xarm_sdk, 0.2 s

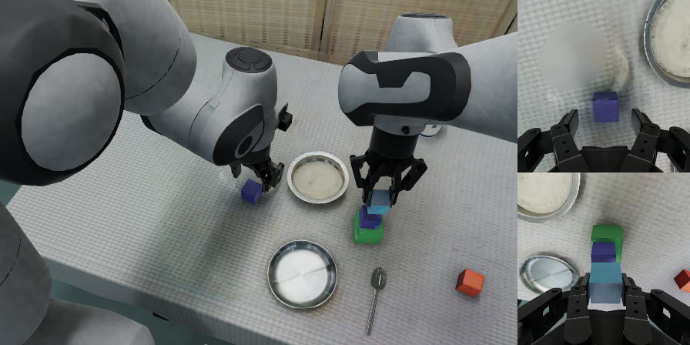R 437 -96 135, -37 -10 -93, 25 -97 0, 32. L 439 160 67, 0 0 -100, -21 -98 0, 62. Camera -5 1 812, 52 17 -84, 32 -95 1
right.set_servo_cartesian([437.1, -95.7, 135.0, 180.0, 22.3, 14.7])
right.set_gripper_position(321)
left.set_servo_cartesian([438.7, 159.6, 67.1, 179.8, 0.0, -12.3])
left.set_gripper_position(621)

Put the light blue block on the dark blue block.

right.set_servo_cartesian([437.0, -95.8, 135.1, 180.0, 22.3, 14.8])
right.set_gripper_position(2)
left.set_servo_cartesian([438.1, 159.7, 65.4, 179.9, -0.2, -12.1])
left.set_gripper_position(619)
